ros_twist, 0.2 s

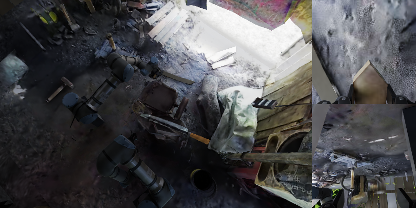R 172 63 424, 25 83 -50, -96 30 0, 79. L 747 435 130, -1 0 -100, -99 -12 1, 48. Camera 207 -277 1946, 19 24 -95, 78 -62 0

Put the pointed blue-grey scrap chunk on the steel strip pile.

right_twist: {linear: {x: 0.000, y: 0.000, z: 0.000}, angular: {x: 0.00, y: 0.00, z: 0.00}}
right_gripper: {position: 0.079}
left_twist: {linear: {x: -0.088, y: 0.272, z: 0.056}, angular: {x: 0.00, y: 0.01, z: 0.29}}
left_gripper: {position: 0.009}
